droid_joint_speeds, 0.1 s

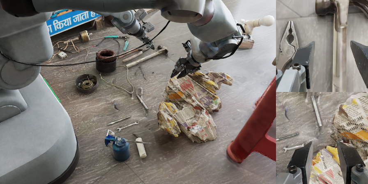R joints 26 48 -104 63 68 -16 -59, 470 -242 226, -20 45 -87, 86 -34 -37, 29. L joints 20 -70 43 -53 -83 20 -34, 642 139 67, 56 1 -83, -1 -100 -2, 41. Camera -138 -844 1008, 40 57 -72, 81 -58 -1

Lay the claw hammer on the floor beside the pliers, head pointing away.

[0.00, 0.00, 0.00, 0.00, 0.00, 0.00, 0.00, 0.71, 0.19, 0.30, -0.30, -1.17, -0.22, -0.22, -1.23, 0.58]
